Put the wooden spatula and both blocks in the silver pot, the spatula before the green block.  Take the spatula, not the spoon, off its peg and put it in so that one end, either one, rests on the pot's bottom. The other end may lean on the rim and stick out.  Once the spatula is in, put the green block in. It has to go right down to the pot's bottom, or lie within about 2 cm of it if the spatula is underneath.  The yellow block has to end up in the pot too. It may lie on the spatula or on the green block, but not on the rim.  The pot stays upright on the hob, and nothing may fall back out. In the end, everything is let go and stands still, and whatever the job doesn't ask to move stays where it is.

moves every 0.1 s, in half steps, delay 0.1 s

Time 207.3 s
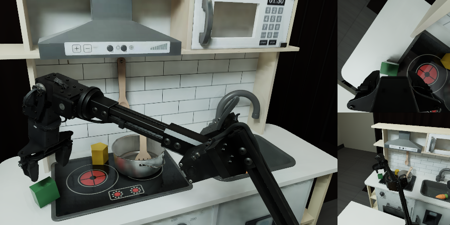C523 R446573350480597513445500416049

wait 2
R496516496
R491528498
R490534499
R493536502
R495530503
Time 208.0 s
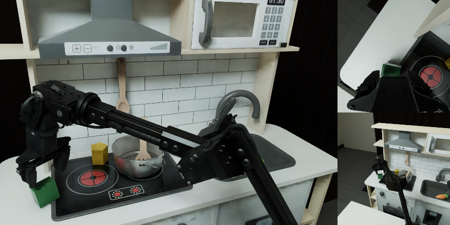C523 R445577350481597513446500416049

R496524502
R496520502
R496520502
R496522502
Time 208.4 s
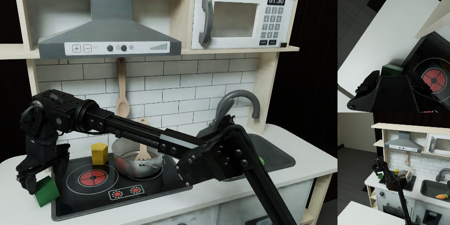C523 R444580350480597513446500416049

R499520501500502497460
R500518503500502497460
R503518505500502497464
R504524504500502494481
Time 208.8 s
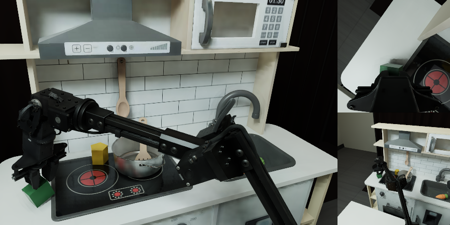C523 R443580349478597512446499416010

R503516505
R503514505
R502512507
R505514507
R505510507
R502504507
R503506505
R505508507
R505510507
R502508507
R502508507
R505510507
R505510507
R502508507
R502508507
R502508507
R505508507
R505510507
R505508507
R502508507
R503508505
R505510507
R505508507
R503508505
R503508505
R503508505
R503508505
R503508505
R503508505
R503508505
R502506507
R506488503
R508468500
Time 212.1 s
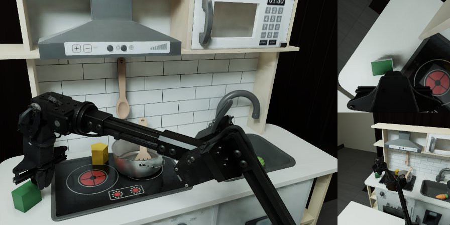C523 R443581349479597512446499416000

R500462492501494501540
R487456488505488510540
R486468485505488510538
R488478484503488508519
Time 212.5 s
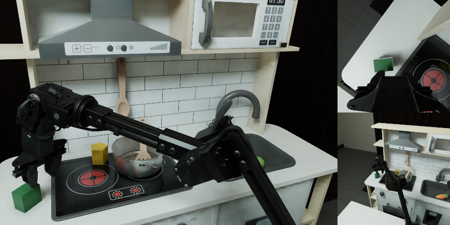C523 R443577349479597512449500414037

R485482484503488508507
R484484488503490508500
R482482490505492510500
R485482489505492510500
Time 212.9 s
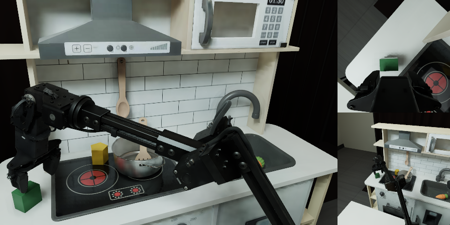C523 R442576347478597512454501411049

R490484491503494508500
R494486495502498507500
R497488497
R494488497
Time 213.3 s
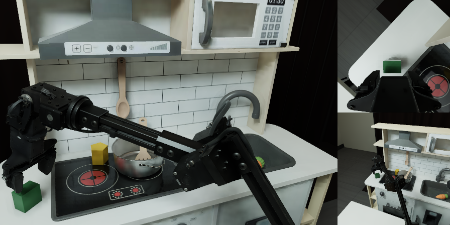C523 R440576346475596513457501410049

R496490496
R496490496
R496488496
R496488496
R496488496
R496490496
R496488496
R496488496
R496488496
R497490497
R497490497
R496488496
R497488497
R496488496
R496488496
R496488496
R496488496
R497490497
R497490497
R496488496
R496488496
R493504496
R487516496
R487524496
R489518498
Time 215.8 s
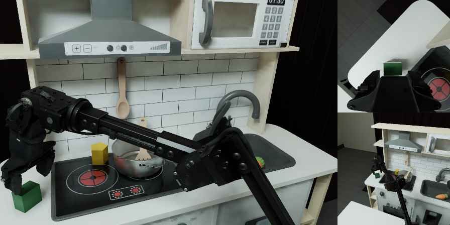C523 R439577346472595514457501410049

R491520498
R491516498
R491512498
R491512498
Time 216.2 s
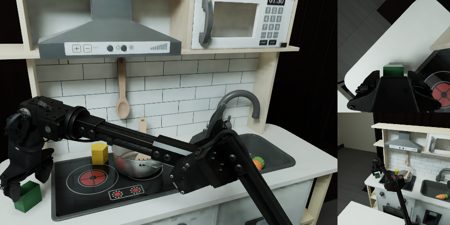C523 R438581346473595514457501410049

R493510499
R494504497500498503460
R496500496500498503460
R497498497500498503462
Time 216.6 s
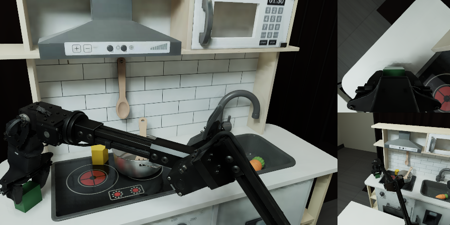C523 R437583347473595514457501410038

R497498497500498503462
R497498497500500503462
R496492496
R497488497
R498490496
R497494497
R497492497
R498494496
R498494496
R497492497
R497492497
R497494497
R498494496
R498494496
R497494497
R497492497
R498494496
R498494496
R497492497
R497492497
R497492497
R497494497
R498494496
R498494496
R497494497
R497492497
R498494496
R497494497
R497492497
R510468507500496500490
R521440516
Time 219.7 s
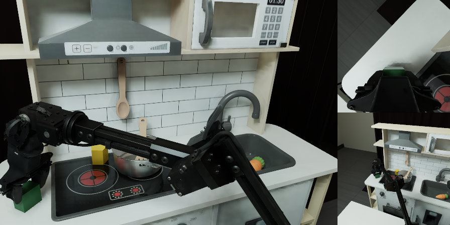C523 R438583347473595513458501409038

R537422536500494503490
R554418551499490504490
R560424562500496506490
R559434561500498506490
